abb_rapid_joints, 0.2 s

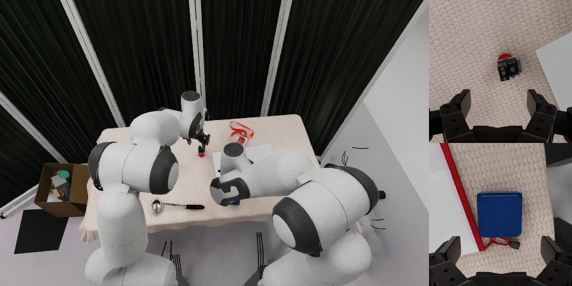R joints 17 1 11 -154 0 153 79, 360 -54 91, -2 -1 -100, -99 10 2, 85. L joints -10 23 -4 -114 2 137 -43, 589 102 119, -1 -1 -100, -30 -95 1, 61. Camera -105 11 1156, 56 0 -83, 0 -100 0
T_ROB_R: MoveAbsJ [17.4,1.0,10.6,-153.6,0.2,153.3,79.1], vmax, fine, tool0;
T_ROB_R: g_MoveTo 84.9;
T_ROB_L: MoveAbsJ [-10.3,23.2,-4.2,-114.4,1.9,137.3,-42.8], vmax, fine, tool0;
T_ROB_L: g_MoveTo 61.0;

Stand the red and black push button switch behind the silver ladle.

T_ROB_R: MoveAbsJ [16.5,1.3,9.7,-155.9,-0.5,157.2,77.2], vmax, fine, tool0;
T_ROB_R: g_MoveTo 85.0;
T_ROB_L: MoveAbsJ [-11.3,26.2,-4.2,-111.8,2.2,138.0,-44.3], vmax, fine, tool0;
